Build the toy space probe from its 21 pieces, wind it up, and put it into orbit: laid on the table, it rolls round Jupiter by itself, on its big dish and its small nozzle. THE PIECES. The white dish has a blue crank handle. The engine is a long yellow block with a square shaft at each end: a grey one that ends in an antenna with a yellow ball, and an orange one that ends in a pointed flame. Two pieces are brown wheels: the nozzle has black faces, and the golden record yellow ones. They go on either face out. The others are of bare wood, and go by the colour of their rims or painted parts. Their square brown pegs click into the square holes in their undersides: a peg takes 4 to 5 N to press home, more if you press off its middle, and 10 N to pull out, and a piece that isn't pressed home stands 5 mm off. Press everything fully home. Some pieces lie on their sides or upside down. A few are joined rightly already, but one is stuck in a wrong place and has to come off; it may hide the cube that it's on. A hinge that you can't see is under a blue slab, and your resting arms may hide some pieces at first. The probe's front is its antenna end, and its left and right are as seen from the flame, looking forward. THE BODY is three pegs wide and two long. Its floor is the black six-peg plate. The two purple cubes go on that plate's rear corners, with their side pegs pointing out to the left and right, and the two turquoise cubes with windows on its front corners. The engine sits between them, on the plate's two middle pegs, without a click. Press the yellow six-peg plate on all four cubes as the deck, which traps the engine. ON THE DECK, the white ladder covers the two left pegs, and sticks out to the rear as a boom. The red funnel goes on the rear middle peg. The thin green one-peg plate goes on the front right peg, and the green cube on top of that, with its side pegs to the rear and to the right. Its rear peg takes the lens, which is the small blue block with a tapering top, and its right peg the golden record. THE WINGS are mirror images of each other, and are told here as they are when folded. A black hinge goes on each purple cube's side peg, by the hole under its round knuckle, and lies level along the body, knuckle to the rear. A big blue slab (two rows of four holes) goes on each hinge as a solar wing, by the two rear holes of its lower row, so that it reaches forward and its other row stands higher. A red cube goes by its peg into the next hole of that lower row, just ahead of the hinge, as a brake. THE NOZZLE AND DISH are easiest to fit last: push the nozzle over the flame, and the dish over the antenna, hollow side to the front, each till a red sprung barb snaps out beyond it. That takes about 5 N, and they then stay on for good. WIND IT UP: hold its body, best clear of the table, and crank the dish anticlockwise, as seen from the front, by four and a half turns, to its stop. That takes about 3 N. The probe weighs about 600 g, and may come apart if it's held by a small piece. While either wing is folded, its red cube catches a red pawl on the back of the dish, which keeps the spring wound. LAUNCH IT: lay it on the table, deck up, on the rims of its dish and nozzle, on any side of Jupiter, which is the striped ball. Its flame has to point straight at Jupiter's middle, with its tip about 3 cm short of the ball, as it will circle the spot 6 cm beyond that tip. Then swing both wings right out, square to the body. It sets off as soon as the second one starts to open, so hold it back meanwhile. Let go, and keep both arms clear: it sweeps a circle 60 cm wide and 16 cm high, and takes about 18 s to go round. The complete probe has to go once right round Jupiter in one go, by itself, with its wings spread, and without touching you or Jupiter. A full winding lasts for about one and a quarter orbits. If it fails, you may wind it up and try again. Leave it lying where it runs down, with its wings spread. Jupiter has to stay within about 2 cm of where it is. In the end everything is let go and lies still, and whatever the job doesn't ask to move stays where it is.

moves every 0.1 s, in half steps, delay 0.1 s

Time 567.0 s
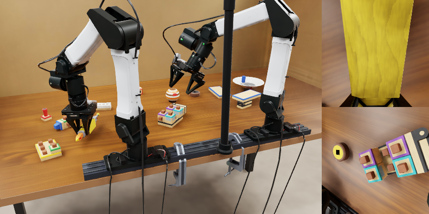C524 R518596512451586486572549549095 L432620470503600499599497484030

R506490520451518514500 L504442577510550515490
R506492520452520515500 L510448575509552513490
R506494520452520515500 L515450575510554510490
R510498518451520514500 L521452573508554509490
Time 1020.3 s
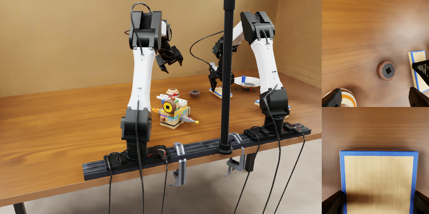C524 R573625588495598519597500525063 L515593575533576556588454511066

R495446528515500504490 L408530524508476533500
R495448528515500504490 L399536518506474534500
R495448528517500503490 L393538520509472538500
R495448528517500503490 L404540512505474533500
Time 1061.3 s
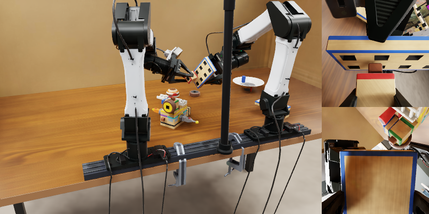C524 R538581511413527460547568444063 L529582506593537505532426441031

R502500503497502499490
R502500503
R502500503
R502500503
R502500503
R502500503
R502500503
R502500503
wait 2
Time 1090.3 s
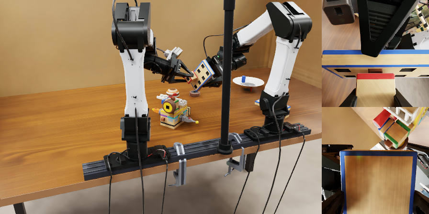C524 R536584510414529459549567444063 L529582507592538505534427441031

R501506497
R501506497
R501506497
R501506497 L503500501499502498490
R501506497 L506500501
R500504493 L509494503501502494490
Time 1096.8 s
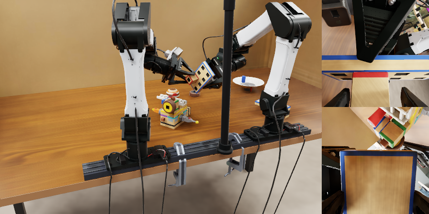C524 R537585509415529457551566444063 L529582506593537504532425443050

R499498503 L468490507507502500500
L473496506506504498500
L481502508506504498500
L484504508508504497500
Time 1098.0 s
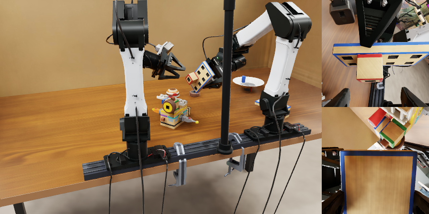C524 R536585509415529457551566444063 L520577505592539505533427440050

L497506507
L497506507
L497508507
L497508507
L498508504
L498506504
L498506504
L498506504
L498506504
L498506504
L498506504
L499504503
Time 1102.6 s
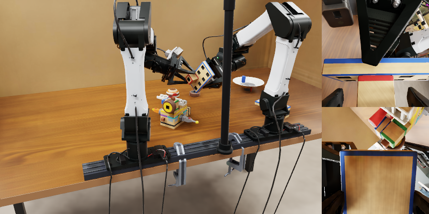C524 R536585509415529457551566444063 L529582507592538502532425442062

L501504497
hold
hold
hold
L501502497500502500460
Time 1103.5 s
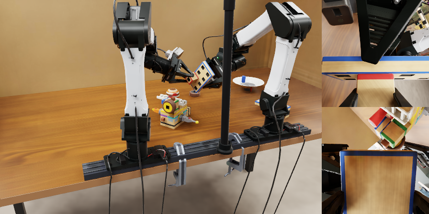C524 R536585509415529457551566444063 L529582507592539502533425442031

L501502497500502500469
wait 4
R500500500502500499521
R500500500502500499521
R500500500502500499517
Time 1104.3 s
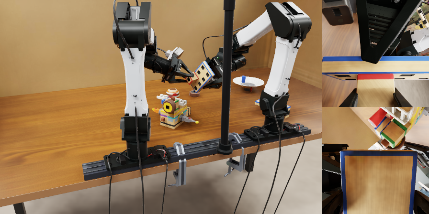C524 R536585509415529457551566444065 L529583507592539502533426442031

hold
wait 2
R503500501
R507500503
R514498507
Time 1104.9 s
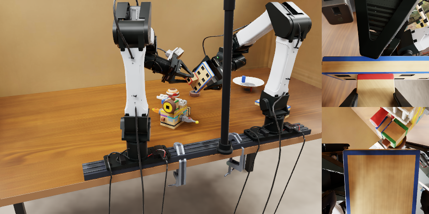C524 R536584509414529457550566444083 L529583506592540502533427441031

R524500510
R527502515507500500500
R527506518510498500500
R525506515510496500500
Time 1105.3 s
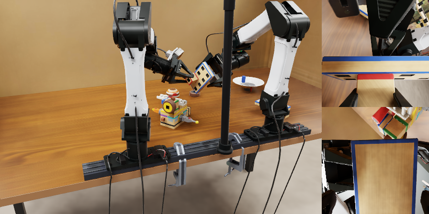C524 R540582511414528458549564441083 L529583506592540501533426441031

R520510511510496500500
R517512508510494500500
R518510505508494497500
R518510505506494498500
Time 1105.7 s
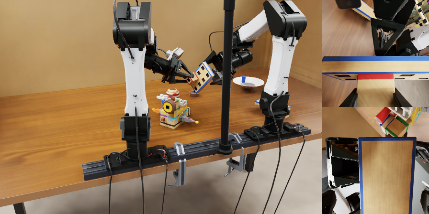C524 R543581513413528459548566442083 L529583506592539501532426441031

R518512505506496498500
R515514504505496497500
R513512501504496495500
R509512499502494496500
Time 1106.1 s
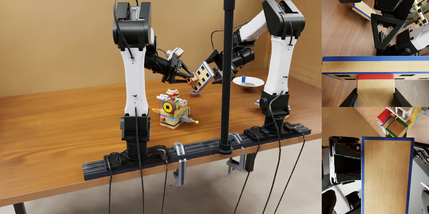C524 R545580514413528460548567444083 L529583506592539501532426442031

R508514497499494496500
R505514497499496496500
R505514497
R505514497
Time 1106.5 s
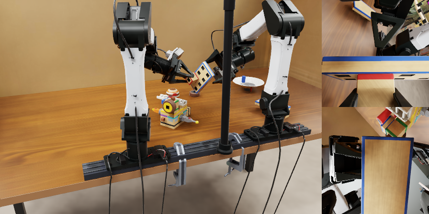C524 R545580514413528459548568445083 L529583506592539501532426442031

R505514497498496497500
R505514497497496495500
R505514497497496495500
R505512497497498495500
R505512497497498495500
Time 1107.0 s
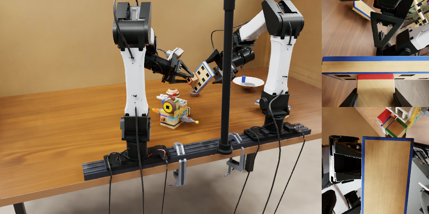C524 R545580515413528459548568445083 L529583506592539501532426442031

R505512497497498495500
R505512497497498495500
R505514497497498495500
R504514495499496496513 L495494503501498502490
R504514495503496498513 L491488504504496502490
R501516494510494500506 L472478509510492508490
R498518497517492503500 L452470515516488513490
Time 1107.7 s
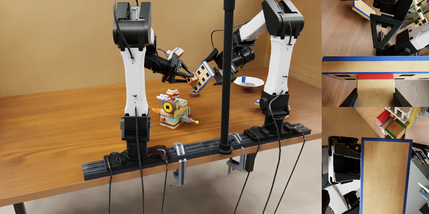C524 R545580515413529459548569446095 L529582506592539501533425443031

R496520493523490506500 L429462517525482519490
R493520490527488508500 L412460516531480525490
R495520486524488508500 L420466511530482526490
R495520479524486508500 L419478502526484528490
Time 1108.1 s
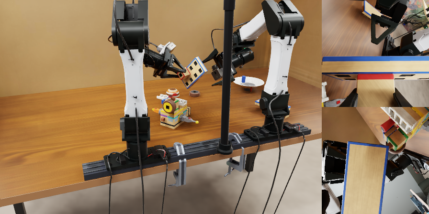C524 R545582517413530461546577456095 L520577507589545510542430443031

R493518478527484508500 L411486490521484531490
R493518478528484510500 L406490486521484534490
R493516478531484510500 L406496482519486535490
R491518477534484511500 L409504473515486536490
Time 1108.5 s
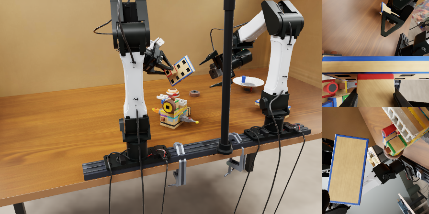C524 R543583517413531462543585470095 L507575505581554520555437445031

R491514477530484509500 L418510471512490533490
R491514477531484510500 L427514467509492530490
R490518478536482514500 L434518463503494529490
R488518479542480515500 L450518469502496525490
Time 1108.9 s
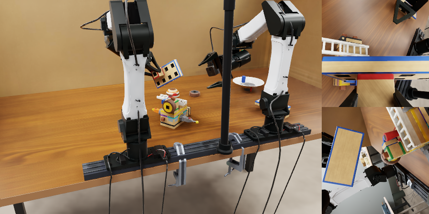C524 R542584517413532463539591488095 L496576501573563526566445449031

R487516477543480517500 L463518474504498519490
R487514477545480516500 L476514482502500513490
R489514476543480517500 L484512484501500509490
R487514477543480517500 L488512486500500507490
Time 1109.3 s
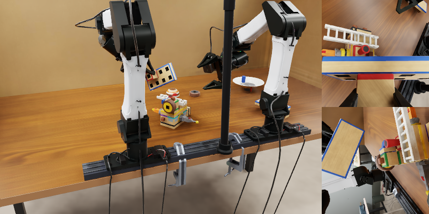C524 R540585518413533463531594511095 L491577498568568528570450450031

R487514477543480517500 L489510488500498507490
R487512477543480517500 L489510488500498507490
R489512476543480517500 L489510488499498506490
R489512476544480518500 L489510488
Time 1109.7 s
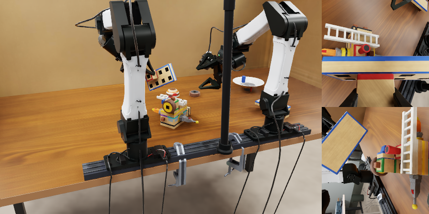C524 R537586518413533464519591538095 L491577498568568527570450449031

R488510475544480518500 L489510488
R486510476542480520500 L490510490
R486508476541480518500 L492510488
R488508475541480518500 L492510488
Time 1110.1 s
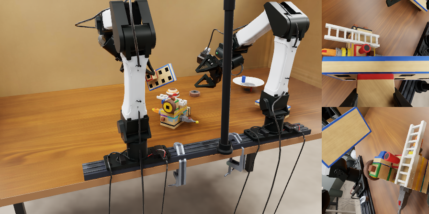C524 R534586518412533465506580560095 L491577498568568527570450449031

R488506475542480520500 L492510488
R488506475542480520500 L492510488
R486506473542480520500 L492508488
R488504472541480521500 L492508488
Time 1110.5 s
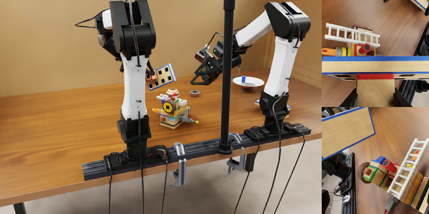C524 R532586517411532466493563578095 L491577498567568527571451449031

R488504472541480521500 L494506492
R494506473526484514500 L496508493
R498508472514488507500 L497506492
R500508476505492504500 L497506492
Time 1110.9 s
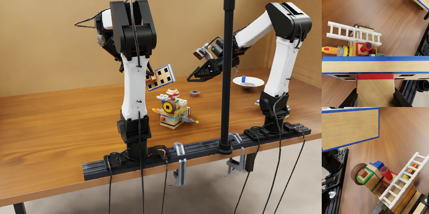C524 R530585517411530466482545587095 L490577498567569528571452449031

R500508476501494502500 L497506492
R501508477 L497506492
R501508477 L498506494
R501508477 L499504496
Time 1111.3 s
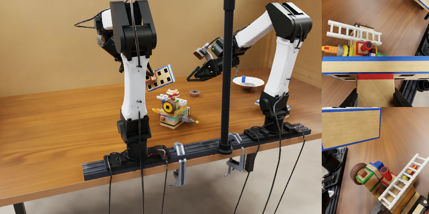C524 R530585517411530466481543588095 L490578497567569528571452449031

R501508477
R501508477
R501508477
R501508477
R500506483
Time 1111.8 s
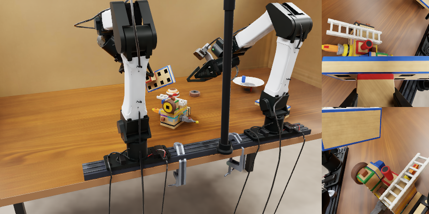C524 R530585516411530465481543588095 L490578497566570528572452450031

R499504488
R500502493
R501500494
hold
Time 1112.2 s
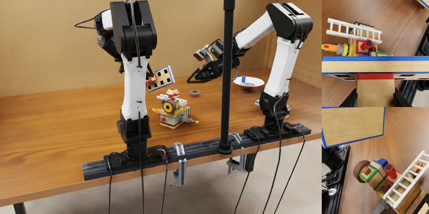C524 R530586514412530464480544588095 L490578497566570528572452450031

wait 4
R495498496513494508500
R489496495526490514500
R487492495537488519500
R486492493541486521500
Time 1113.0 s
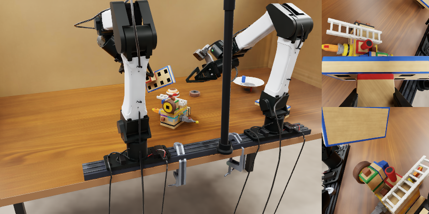C524 R529586513411529464475535590095 L490578497566570528572452450031

R487492492542486522500
R487492492542486522500
R489490491542486522500
R489490491542486522500
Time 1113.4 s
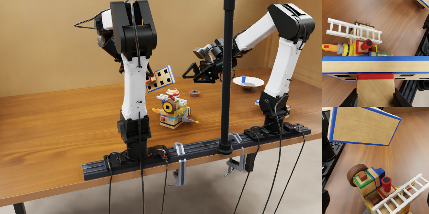C524 R527584512411526463465511593095 L490578497566570528572452450031

R489490491542488522500
R489490491542488522500
R488490489542488522500
R488490489542488522500
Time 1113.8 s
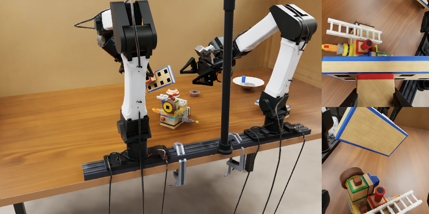C524 R524582511410523463458484589095 L490578497566570528572452450031

R489490488541488521500
R490488490541488521500
R490488490543488524500
R489488488543488524500
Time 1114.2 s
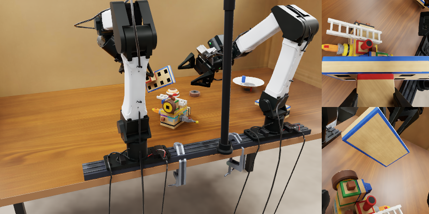C524 R523579508410521461456459580095 L490578497566570528572452450031

R491488487540490523500
R491488487540490523500
R491488487540490523500
R493488486540490523500
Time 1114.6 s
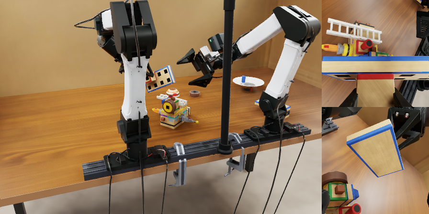C524 R521577506410517459459435564095 L490578497566570528572452450031

R490490485537490523500
R487490485536492521500
R485496486527494515500
R484500491520498511500
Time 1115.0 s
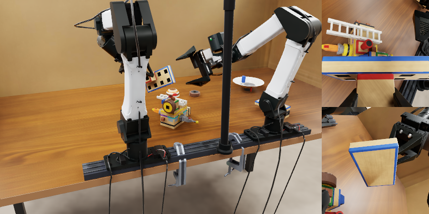C524 R519574503411513456465419546095 L490578497566570528572452450031

R485502496514502507500
R483506500507504503500
R479510502503506498500
R480512506499508496500
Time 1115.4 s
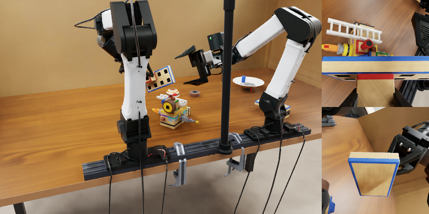C524 R518572499412511453469412537095 L490578497566570528572452450031

R482514510498510494500
R483514514496510493500
R487516516494510492500
R488516518494510492500
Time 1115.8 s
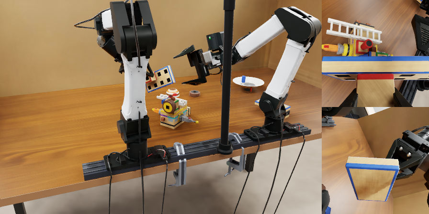C524 R516572498412511453470411535095 L490578497566570528572452450031

R488516518494510492500
R488516518494510492500
R488516518494510492500
R490516517494510492500
R490516517494510492500
R490512514496508493500
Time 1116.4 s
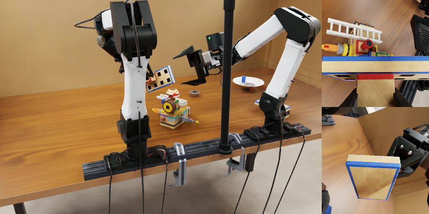C524 R516573499412512454470411535095 L490578497566570528572452450031

R492510513494508495500
R492510510495506496500
R494510509497506495500
R494512509496506493500
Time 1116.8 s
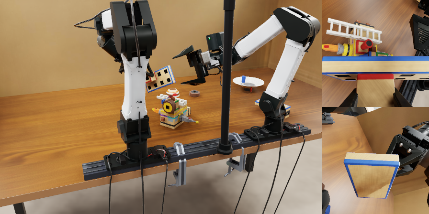C524 R516572499412511455470411536095 L490578497566570528572452450031

R494512509496506493500
R495510511497506495500
R495510511497506495500
R494510509497506495500
R495510511497506495500
R495510511497506495500
R494510509497506495500
R494512509497506495500
R493512507497506495500
R486516505497506495500
R482518502496508493500
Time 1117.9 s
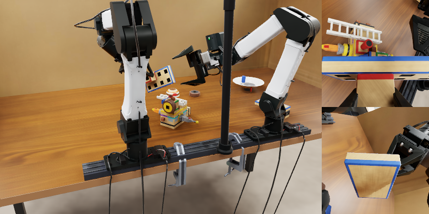C524 R515573499412512455470412536095 L490578497566570528572452450031

R476522500494508495500
R471522500494510495500
R466522499492510491500
R467520501492510491500
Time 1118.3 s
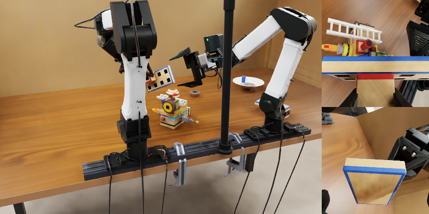C524 R513574497412511454471411535095 L490578497566570528572452450031

R473516506494510492500
R475512510496510493500
R475508510498510497500
R474504508496508498500
